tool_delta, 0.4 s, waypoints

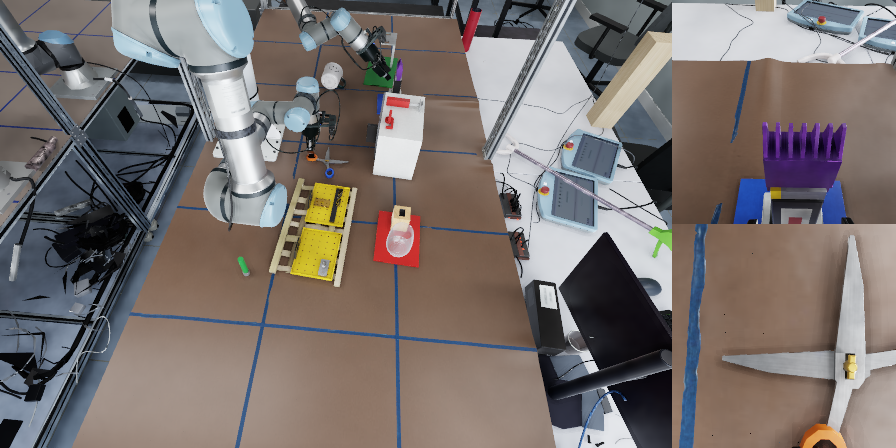R -86 996 1045, 0 100 -1, -2 -1 -100, 8. L 241 857 1398, 71 70 -6, -7 -2 -100, 59. Camera 1014, 1 82 57, 100 -1 0

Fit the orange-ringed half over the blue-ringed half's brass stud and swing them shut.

R493537499500500438492 L500500500500500500499
